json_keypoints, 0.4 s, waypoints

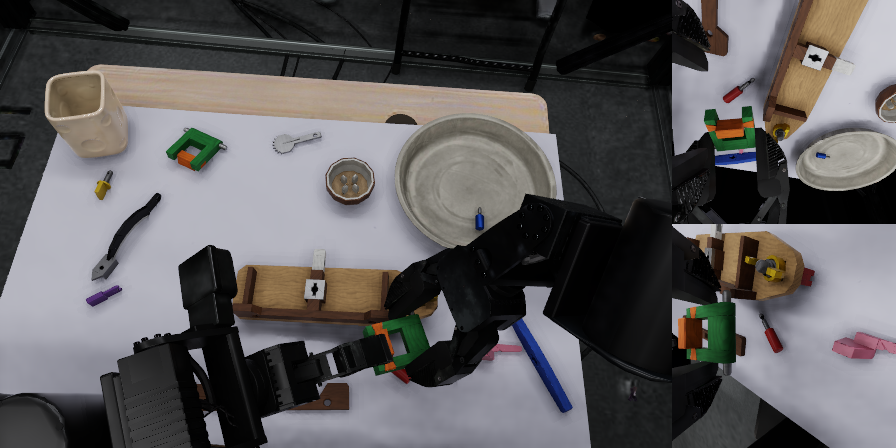R 294 -47 124, -26 47 -84, -94 -32 11, 55. L 261 8 146, 30 -58 -76, 22 -73 65, 75. Camera 155 21 759, 41 3 -91, 7 -100 0
{"right": {"points": [324.5, -103.0, 224.9, 328.7, -34.7, 119.5, 258.4, -58.8, 127.6]}, "left": {"points": [225.2, 77.5, 236.8, 272.1, -26.7, 176.7, 250.7, 42.8, 115.1]}}

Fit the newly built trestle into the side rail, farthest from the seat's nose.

{"right": {"points": [348.3, -89.6, 237.9, 329.1, -27.2, 135.8, 298.3, -38.0, 140.4]}, "left": {"points": [225.0, 82.1, 233.2, 272.2, -24.1, 176.7, 257.5, 46.3, 113.4]}}
